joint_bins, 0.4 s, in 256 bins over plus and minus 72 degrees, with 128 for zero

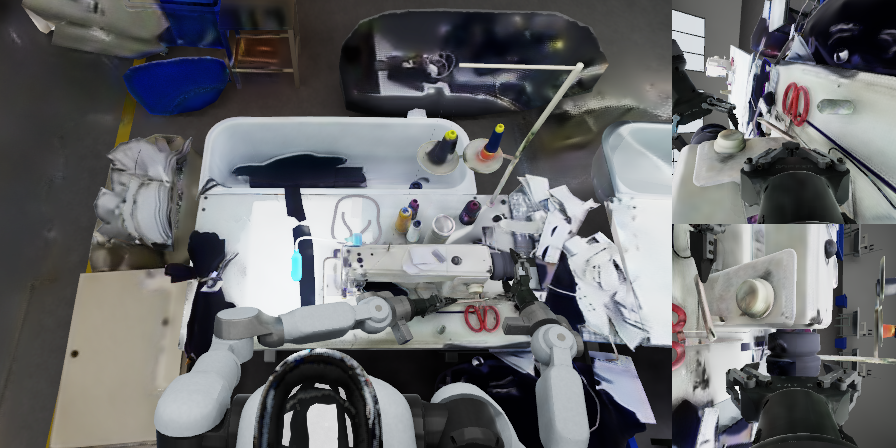R joints -106 47 53 101 -43 14 -14, 421 -486 149, 87 9 -49, 50 -1 87, 101. L joints 35 -86 58 -70 49 4 9, 336 -357 52, 23 -86 -45, -20 41 -89, 0. Camera 7 -23 1416, 39 1 -92, 0 -100 -1

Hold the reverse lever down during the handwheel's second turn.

141 104 123 130 154 111 77 241 128 128 128 128 128 128 128 0
